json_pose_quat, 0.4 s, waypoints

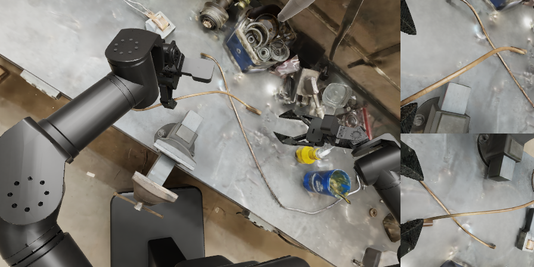R 434 -313 166, 31 52 -79, 92 -39 10, 60. L 542 45 175, -4 -44 -90, -96 26 -8, 95. Camera 311 219 905, 12 -31 -94, -4 -95 30
{"right": {"position": [0.434, -0.313, 0.166], "rotation": [0.136, -0.781, -0.536, -0.292], "gripper": 0.060}, "left": {"position": [0.542, 0.045, 0.175], "rotation": [0.153, 0.586, -0.778, 0.166], "gripper": 0.095}}

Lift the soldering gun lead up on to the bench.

{"right": {"position": [0.491, -0.298, 0.152], "rotation": [0.148, -0.737, -0.592, -0.291]}, "left": {"rotation": [0.153, 0.586, -0.779, 0.165], "gripper": 0.094}}
